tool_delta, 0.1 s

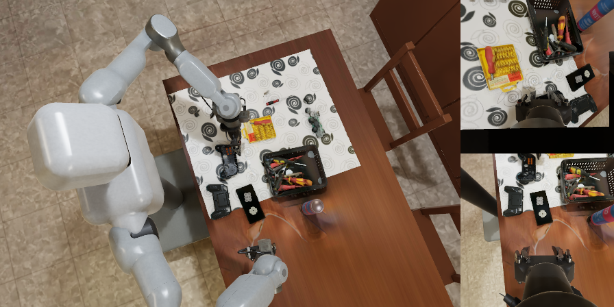R 111 1338 -68, -4 98 20, 98 1 18, 70. L 43 1404 327, 20 90 -38, -6 -37 -93, 38. Camera 1454, 0 98 22, 100 0 0

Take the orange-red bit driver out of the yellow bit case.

R490502493499500500501 L527469505509481500499
